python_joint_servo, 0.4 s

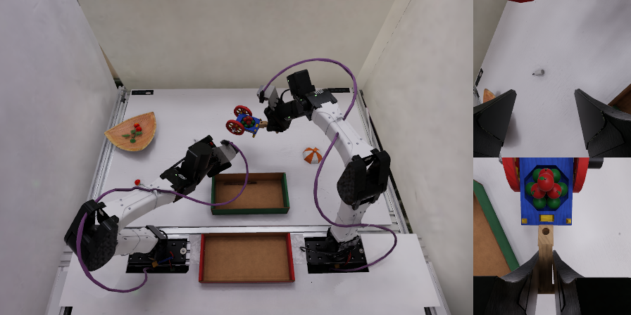R joints 19 105 101 -52 -33 -37, 389 -86 193, 26 67 -70, 92 -38 -2, 14. L joints -41 70 39 2 -17 35, 318 128 134, 83 -32 -46, -55 -56 -62, 77. Camera -181 18 937, 51 1 -86, 0 -100 -1
right.servo_j([0.334, 1.826, 1.768, -0.910, -0.576, -0.641])
right.gripper.move(0.014)
left.servo_j([-0.711, 1.222, 0.681, 0.039, -0.296, 0.604])
left.gripper.move(0.077)

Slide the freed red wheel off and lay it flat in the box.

right.gripper.move(0.000)
left.servo_j([-0.822, 1.232, 0.511, 0.648, -0.427, 0.091])
left.gripper.move(0.088)
